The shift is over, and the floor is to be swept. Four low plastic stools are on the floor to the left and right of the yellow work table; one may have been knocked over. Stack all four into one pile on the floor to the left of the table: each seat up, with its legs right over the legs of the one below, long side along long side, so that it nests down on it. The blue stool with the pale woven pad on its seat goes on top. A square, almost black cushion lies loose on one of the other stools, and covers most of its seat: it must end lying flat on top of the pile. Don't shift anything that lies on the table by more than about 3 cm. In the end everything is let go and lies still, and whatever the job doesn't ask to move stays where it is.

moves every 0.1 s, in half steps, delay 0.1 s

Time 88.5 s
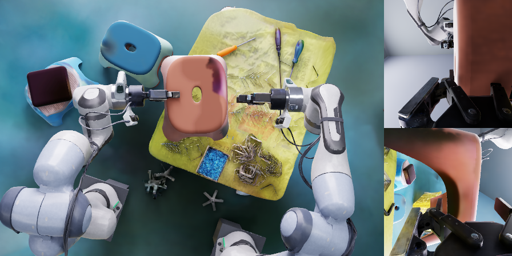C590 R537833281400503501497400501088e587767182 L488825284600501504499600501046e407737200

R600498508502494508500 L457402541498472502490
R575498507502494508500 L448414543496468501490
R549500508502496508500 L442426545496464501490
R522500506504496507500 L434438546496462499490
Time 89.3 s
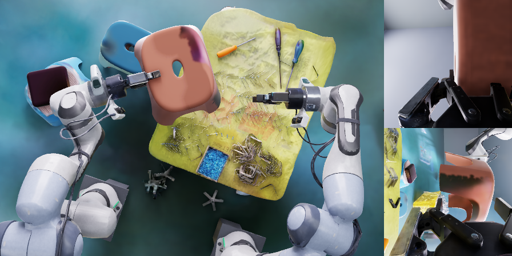C590 R550833281400501500499400501088e592772182 L471806301594502533497600502046e403734183

R503500505 L419482553495458497490
R501502504 L421486551497460496490
L419490551498458498490
L417492552500458498490
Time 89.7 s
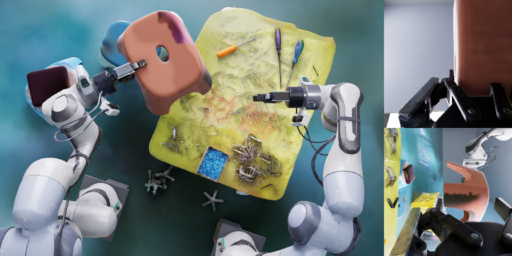C590 R550833282400500499500400500088e592774183 L460805310587501550499600500046e403734180

L420494549500460500490
R500496498 L420502547502460500490
L418510549502460500490
L420518549500460500490
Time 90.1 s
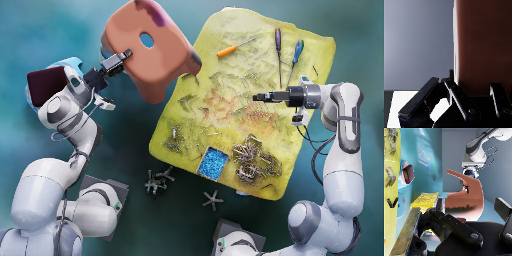C590 R550833282400500499500400500088e593774184 L448805318576500565500600500046e402734180

L424536548500462500490
L428554547498464500490
L430566549498466502490
L439582543496472503490
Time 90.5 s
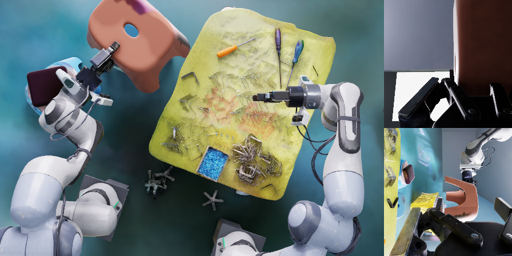C590 R550833282400500499500400500088e593774184 L439809323565499576501600501046e402734183

L449592539496476503490
L456594535498478502490
L465596530500482500490
L470598524500486500490
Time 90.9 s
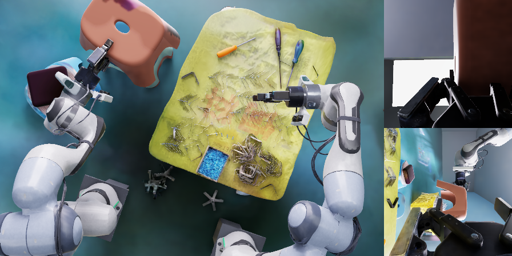C590 R550833282400500499500400500088e593774184 L431823328555500584500600500046e403736194

L476600521500488500490
L479600519500490502490
L481602516500490502490
R499502496 L485602517500492502490
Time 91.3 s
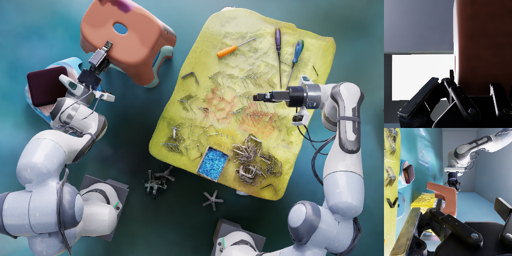C590 R550833282400500499500400500088e592774183 L428836329552500586501600500046e403739205

R499502496 L485602517500492502490
R499502496 L485604517500492502490
L485604517500492502490
L485606515500492502490
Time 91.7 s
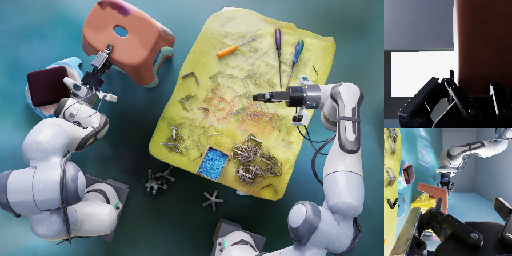C590 R550833282400500499500400500088e592773183 L426850330549500587501600500046e402744218

L487608515500494502490
L487608515498494502490
L487608515498494502490
L488608513498492502490
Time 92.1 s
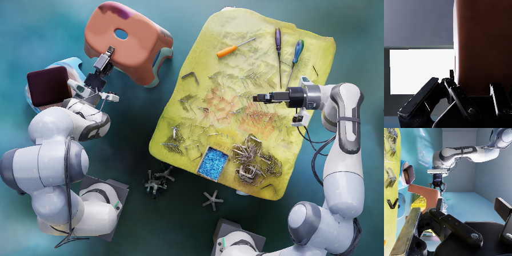C590 R550833281400500499500400500088e592773183 L424865331547500588501600500046e402753231

L490602512500494502490
L494578509500494502490
L495568507
L497556507
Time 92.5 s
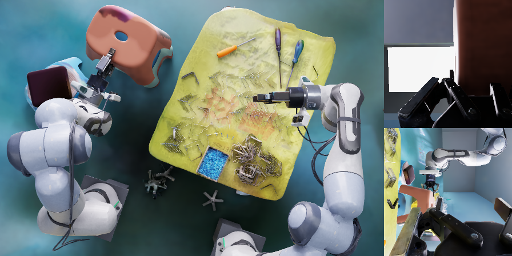C590 R550833281400500499500400500088e592773183 L422879332546500589501600500046e401763241

L499550504
L499544504e480534522
L500540502500496502490e477528519
L502534502
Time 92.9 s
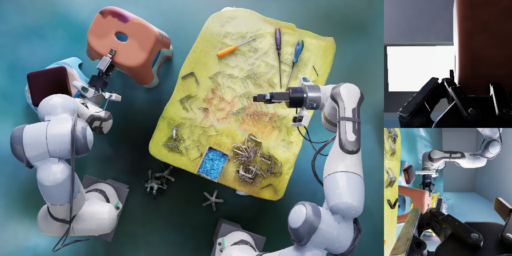C590 R550833281400500499500400500088e592773183 L421886333545500589501600500046e400769246

L502528500
L505526497
L507526496498498502490
L509526496e482518510
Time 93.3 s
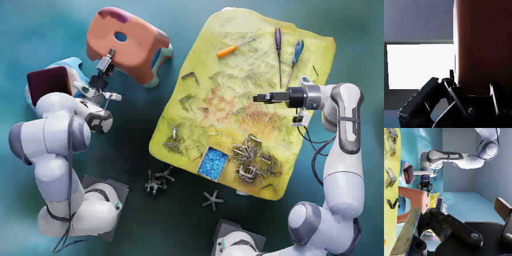C590 R550833281400500499500400500088e592773183 L420889334544499590501600500046e397772248

L509522496e483514506
L507516496
L507514496
L509512494
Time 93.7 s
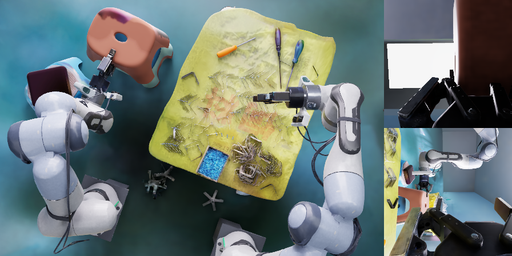C590 R550833281400500499500400500088e592773183 L420890334542499591501600500046e396773249

L513510493
L513510493
L511510494
L505508495
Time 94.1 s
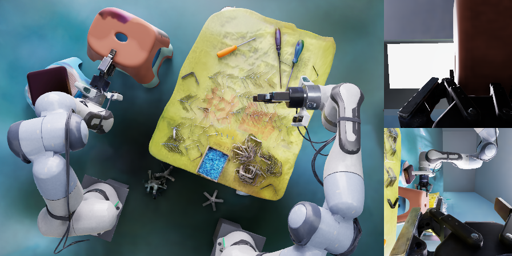C590 R550833281400500499500400500088e592773183 L421891334543499590501600501046e396774249

L501506496
hold
hold
hold
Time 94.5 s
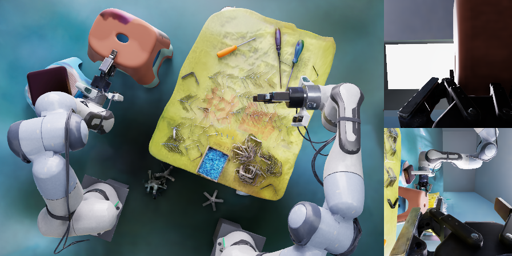C590 R550833281400500499500400500088e592773183 L421892334543500590500600500046e396775249

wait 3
L499526504
L498556511
L497582515
L498600519
L497606517e474608544
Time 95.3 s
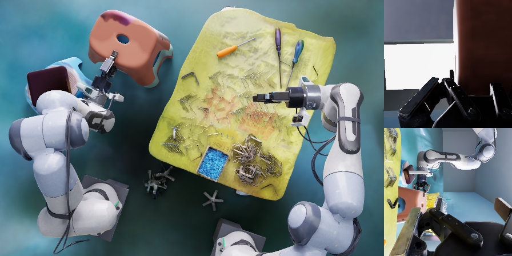C590 R550833281400500499500400500088e592773183 L421900334543503590499600498046e395780252

L499604515e472612541
L498570513505500497490
L500560508507502496490
L502552508508504498490
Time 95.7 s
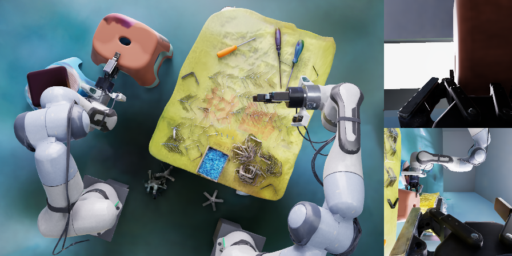C590 R550833281400501499499400500088e592773183 L420913335541503591499600497046e392792256

L503542505506504499490
L505542503506504499490e484554509
L506536501505504497490e481550508
L504532499505504497490
